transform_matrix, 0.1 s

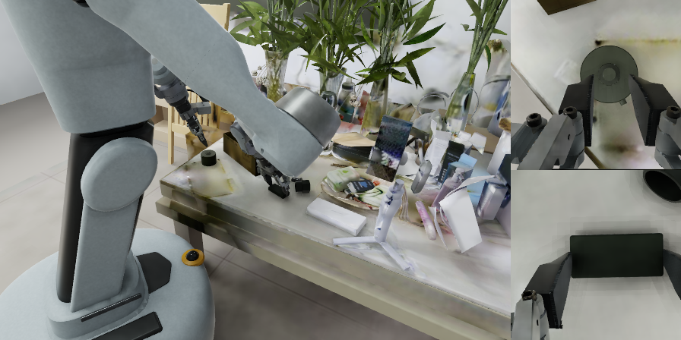R 423 -27 18, 36 10 -93, 25 -97 -1, 65. L 294 254 86, 38 -7 -92, -18 -98 0, 28. Camera -49 -720 631, 41 73 -54, 87 -49 0
right matrix: 0.897 0.250 0.365 0.423 0.228 -0.968 0.101 -0.027 0.378 -0.007 -0.926 0.018; gripper: 0.065
left matrix: 0.906 -0.184 0.382 0.294 -0.168 -0.983 -0.073 0.254 0.389 0.002 -0.921 0.086; gripper: 0.028

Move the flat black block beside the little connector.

right matrix: 0.897 0.250 0.366 0.423 0.229 -0.968 0.100 -0.028 0.379 -0.006 -0.925 0.018; gripper: 0.024
left matrix: 0.907 -0.185 0.380 0.293 -0.169 -0.983 -0.075 0.255 0.387 0.003 -0.922 0.080; gripper: 0.027
